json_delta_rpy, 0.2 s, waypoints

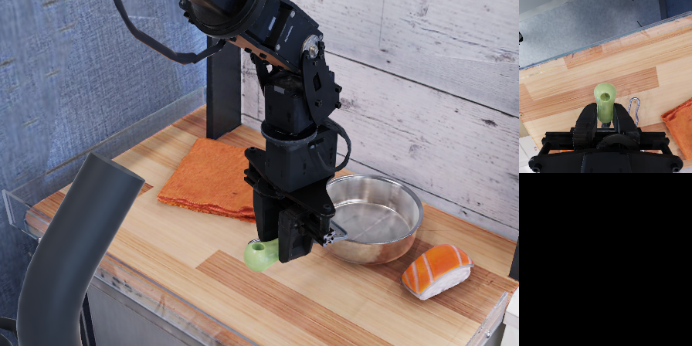R 259 0 62, -3 -1 -100, 27 96 -2, 18. Camera -97 -271 445, 62 52 -59, 64 -77 0

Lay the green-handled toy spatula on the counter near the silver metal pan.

{"arm": {"position": {"x": -14.7, "y": -30.6, "z": -16.3}, "rotation": {"roll": 0.4, "pitch": -0.8, "yaw": -2.6}, "grip": 0.00}}
